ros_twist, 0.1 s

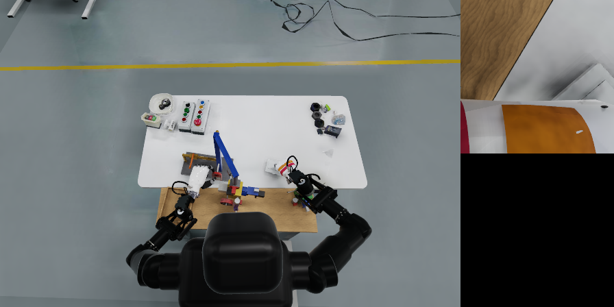R 448 -242 52, -14 18 -97, 85 53 -3, 94, tips -73 87 180, -76 204 194, -69 120 144, -87 119 134, -108 124 126. L 424 92 94, 23 -78 -58, 97 12 22, 10, tips -1 147 168, 5 183 182, 17 144 132, 32 153 122, 53 161 116. Camera -15 8 1237, 44 1 -90, 1 -100 -1

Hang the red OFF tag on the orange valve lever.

right_twist: {linear: {x: 0.000, y: 0.000, z: 0.000}, angular: {x: 0.00, y: 0.00, z: 0.00}}
right_gripper: {position: 0.094}
right_thumb: {thumb_x: 0.000, thumb_y: 0.000, thumb_z: 0.000}
right_index: {index_x: 0.000, index_y: 0.000, index_z: 0.000}
right_middle: {middle_x: 0.000, middle_y: 0.000, middle_z: 0.000}
right_ring: {ring_x: 0.000, ring_y: 0.000, ring_z: 0.000}
right_little: {little_x: 0.000, little_y: 0.000, little_z: 0.000}
left_twist: {linear: {x: -0.035, y: 0.000, z: -0.018}, angular: {x: -0.02, y: 0.06, z: 0.00}}
left_gripper: {position: 0.000}
left_thumb: {thumb_x: 0.000, thumb_y: 0.000, thumb_z: 0.000}
left_index: {index_x: 0.000, index_y: 0.000, index_z: 0.000}
left_middle: {middle_x: 0.000, middle_y: 0.000, middle_z: 0.000}
left_ring: {ring_x: 0.000, ring_y: 0.000, ring_z: 0.000}
left_little: {little_x: 0.000, little_y: 0.000, little_z: 0.000}
